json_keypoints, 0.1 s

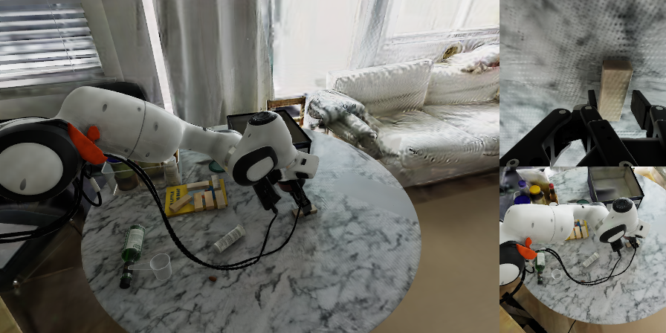R 805 -325 25, 29 -22 -93, 58 82 -1, 40. Camera 230 -571 602, 65 51 -57, 60 -80 -2
{"arm": {"points": [769.7, -298.8, 136.1, 787.7, -349.7, 24.9, 822.3, -301.1, 24.2]}}

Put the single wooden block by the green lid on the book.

{"arm": {"points": [772.0, -302.2, 128.8, 790.3, -353.2, 17.6, 825.4, -304.9, 17.3]}}
